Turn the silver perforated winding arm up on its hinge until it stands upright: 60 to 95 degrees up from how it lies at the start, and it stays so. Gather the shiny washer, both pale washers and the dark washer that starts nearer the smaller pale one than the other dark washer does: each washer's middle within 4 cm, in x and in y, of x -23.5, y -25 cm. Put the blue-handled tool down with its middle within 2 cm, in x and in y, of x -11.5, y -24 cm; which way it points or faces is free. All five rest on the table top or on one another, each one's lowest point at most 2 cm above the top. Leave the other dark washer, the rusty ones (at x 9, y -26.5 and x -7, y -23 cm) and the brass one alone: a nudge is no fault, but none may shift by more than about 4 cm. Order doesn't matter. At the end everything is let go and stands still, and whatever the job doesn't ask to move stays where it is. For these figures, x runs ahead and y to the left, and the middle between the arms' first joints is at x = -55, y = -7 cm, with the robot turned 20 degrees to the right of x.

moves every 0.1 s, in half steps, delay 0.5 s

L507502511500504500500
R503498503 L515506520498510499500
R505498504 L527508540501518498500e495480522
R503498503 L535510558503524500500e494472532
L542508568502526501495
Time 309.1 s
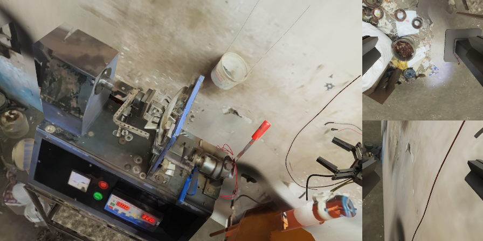C554 R678656349441538571564468570082e772581256 L488655209499600500578501562083e475609166

L547508575502528501495
L555508584504530501490e517484574
L561508589504532501493e518480575
L563508591504532501490
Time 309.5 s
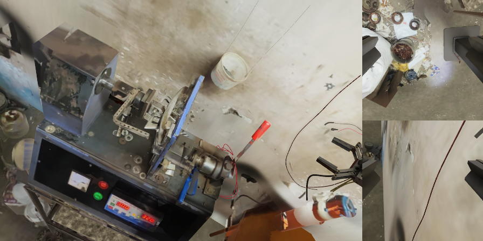C554 R678656349441538571564468570082e772581256 L492656217500600502585499553083e476607171

L567508595504532501493
L572508598504532501490
L572508598506532499493
L572510598508530499490
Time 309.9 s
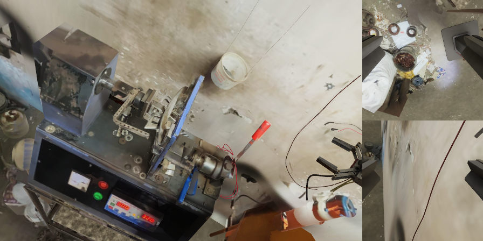C554 R678656349441538571564468570082e772581256 L503657234499600504594499534073e479604185

L575510598508530499493
L576512597507530498490
L574512595508528496494
L574512592509526495491
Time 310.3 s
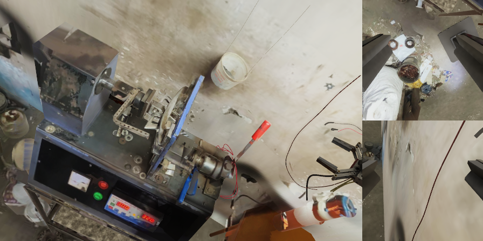C554 R678656349441538571564468570082e772581256 L516658254501600508599498511061e487601201

L573514591509524495494
L570516584509524492495
L569518580510522490500
L565520575510518490500
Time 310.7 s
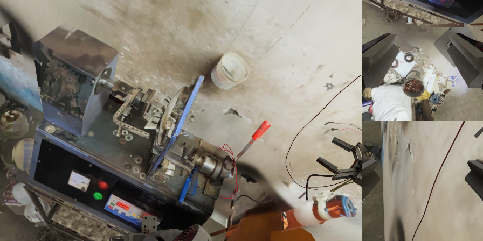C554 R678656349441538571564468570082e772581256 L531660275505599513599496489049e497599214

L564522571510516488500
L557526560509512486500
L553530552507510488500
L545540537506508489500
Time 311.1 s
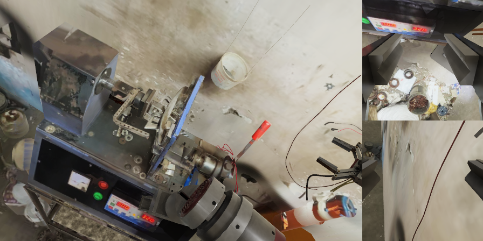C554 R678656349441538571564468570082e772581256 L545662294514597519596492472043e508597222

L538546526505506488500
L525542513502504491500
L516534503499502494500
L508520499
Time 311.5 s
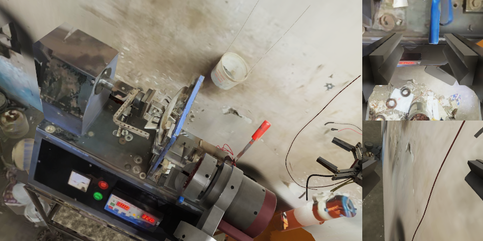C554 R678656349441538571564468570082e772581256 L556666307525594524591486462043e516597226

L504510498
L504506498
L501506498
L501506498
